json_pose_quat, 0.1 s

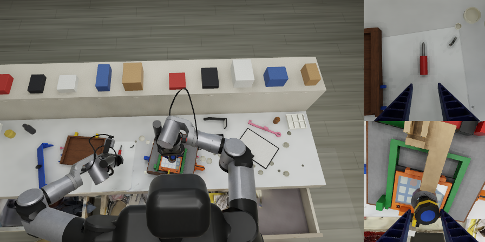R 361 -1 139, 0 1 -100, 4 -100 -1, 44. L 398 297 61, 49 -8 -87, -16 -99 0, 39. Camera -1 -26 1341, 42 -2 -91, -4 -100 1
{"right": {"position": [0.361, -0.001, 0.139], "rotation": [0.006, -1.000, -0.018, 0.002], "gripper": 0.044}, "left": {"position": [0.398, 0.297, 0.061], "rotation": [0.023, 0.963, -0.078, 0.256], "gripper": 0.039}}

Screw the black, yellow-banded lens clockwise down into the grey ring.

{"right": {"position": [0.361, 0.000, 0.139], "rotation": [0.001, -0.971, -0.240, 0.003]}, "left": {"gripper": 0.040}}
